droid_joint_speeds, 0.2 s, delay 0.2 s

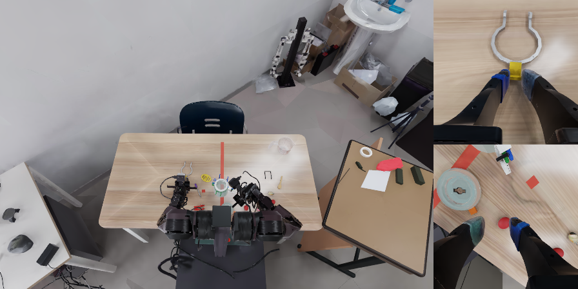R joints 13 36 -42 112 33 -2 -70, 222 -94 107, 19 16 -97, 72 -70 2, 27. L joints -18 -22 32 39 -36 -1 -16, 364 218 13, 86 -5 -50, -5 -100 1, 13. Camera -195 22 1337, 51 1 -86, 2 -100 0

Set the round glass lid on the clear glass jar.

[0.06, -0.08, -0.15, -0.11, -0.05, 0.07, 0.01, 0.70, 0.00, 0.00, 0.00, 0.00, 0.00, 0.00, 0.00, 1.00]
